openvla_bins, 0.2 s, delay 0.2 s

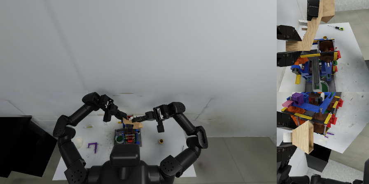R -27 225 911, -81 36 47, -57 -24 -79, 39. L -112 214 969, 59 54 60, -81 36 47, 26. Camera 1232, 2 -67 -74

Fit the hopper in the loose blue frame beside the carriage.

128 128 128 128 128 128 94 128 128 128 128 128 128 0
